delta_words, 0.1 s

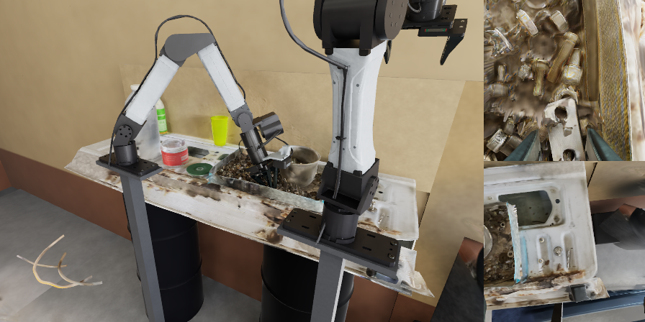R 364 29 619, 27 87 40, 83 0 -56, 98. L 92 417 761, 39 88 -27, -56 -1 -83, 29. Camera 440, 0 40 92, 100 0 0

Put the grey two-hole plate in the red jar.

R right 0 L left 1 down 8 ccw 1 close 1
